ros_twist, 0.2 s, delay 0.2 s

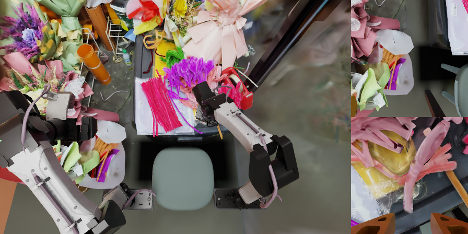R 335 -104 83, 22 -9 -97, -36 -93 1, 28. L 225 345 311, 43 -1 -90, -1 -100 0, 94. Camera 43 42 869, 35 -1 -94, 0 -100 1

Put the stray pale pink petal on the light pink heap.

right_twist: {linear: {x: 0.001, y: -0.001, z: 0.004}, angular: {x: -0.02, y: -0.01, z: 0.00}}
right_gripper: {position: 0.029}
left_twist: {linear: {x: 0.000, y: 0.000, z: 0.000}, angular: {x: 0.00, y: 0.00, z: 0.00}}
left_gripper: {position: 0.094}
